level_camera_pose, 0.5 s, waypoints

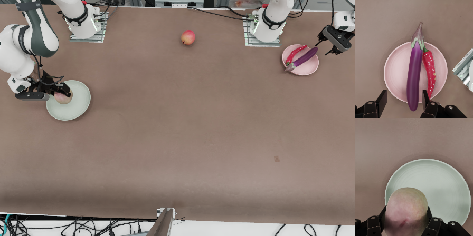R -535 901 416, 13 99 -3, -99 14 8, 62. L 700 865 645, -7 99 8, -63 -11 77, 60. Camera 1034, 0 95 32, 100 0 0
R366725354513599497401514508062 L675716411493599508437489577060

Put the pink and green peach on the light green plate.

R359739347509599496401510505023 L675716411493599509437489577061
